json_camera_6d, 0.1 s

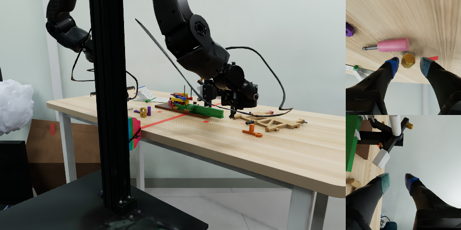R 176 -92 806, -3 -22 98, -3 -98 -22, 24. L -236 -32 980, -11 72 68, -92 19 -35, 37. Camera 230, 0 -97 -25
{"right": {"position": [0.176, -0.092, 0.806], "rotation": [-0.999, 0.039, -0.020, -0.034, -0.976, -0.216], "gripper": 0.024}, "left": {"position": [-0.236, -0.032, 0.980], "rotation": [0.379, 0.663, -0.645, -0.919, 0.189, -0.347], "gripper": 0.037}}

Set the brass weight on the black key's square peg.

{"right": {"position": [0.176, -0.092, 0.806], "rotation": [-0.999, 0.039, -0.020, -0.034, -0.976, -0.216], "gripper": 0.023}, "left": {"position": [-0.235, -0.032, 0.982], "rotation": [0.386, 0.660, -0.645, -0.917, 0.199, -0.345], "gripper": 0.000}}
